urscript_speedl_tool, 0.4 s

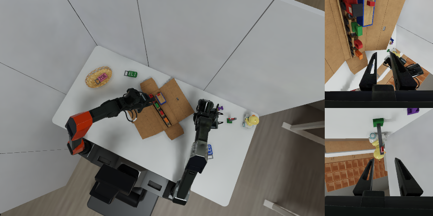R 336 984 145, 81 58 9, -2 -13 99, 38. L -56 944 230, 72 65 23, 49 -71 50, 23. Camera 1103, 0 98 20, 100 0 0

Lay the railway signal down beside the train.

speedl(in_tool([-0.054, 0.002, 0.141, 0.24, -0.25, -0.08]), a=5) # right
rq_move(147) # right
speedl(in_tool([0.000, 0.000, 0.000, 0.00, 0.00, 0.00]), a=5) # left
rq_move(189) # left
